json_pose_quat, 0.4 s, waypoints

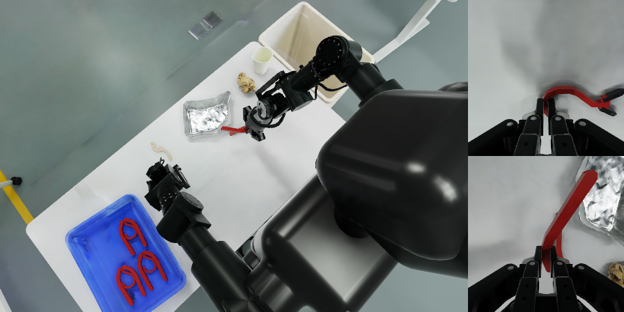R 356 -125 105, 20 12 -97, 94 -29 16, 13. L 436 216 18, 19 1 -98, -3 100 0, 8. Camera 112 169 1121, 19 -18 -96, -67 -74 0
{"right": {"position": [0.356, -0.125, 0.105], "rotation": [0.014, 0.794, 0.596, 0.118], "gripper": 0.013}, "left": {"position": [0.436, 0.216, 0.018], "rotation": [0.096, -0.016, 0.995, 0.003], "gripper": 0.008}}

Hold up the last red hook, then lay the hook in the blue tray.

{"right": {"position": [0.355, -0.125, 0.108], "rotation": [0.009, 0.702, 0.701, 0.121], "gripper": 0.000}, "left": {"position": [0.434, 0.208, 0.046], "rotation": [0.111, 0.048, 0.993, -0.009], "gripper": 0.000}}
